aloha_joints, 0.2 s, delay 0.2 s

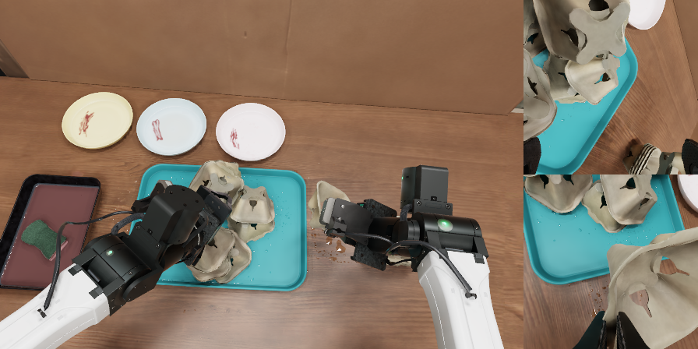R joints -3 78 65 -59 -30 -79, 292 -180 201, 31 48 -82, 95 -22 22, 8. L joints -36 72 54 -26 -6 -86, 304 51 203, 63 -34 -70, 53 -47 70, 86. Camera 51 -42 847, 47 2 -88, 7 -100 2
[-0.629, 1.264, 0.934, -0.455, -0.110, -1.502, 0.91, -0.051, 1.362, 1.141, -1.025, -0.527, -1.374, 0.09]

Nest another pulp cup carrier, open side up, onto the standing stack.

[-0.655, 1.469, 1.166, -0.656, -0.297, -1.593, 0.91, -0.117, 1.352, 1.145, -1.029, -0.316, -1.523, 0.00]
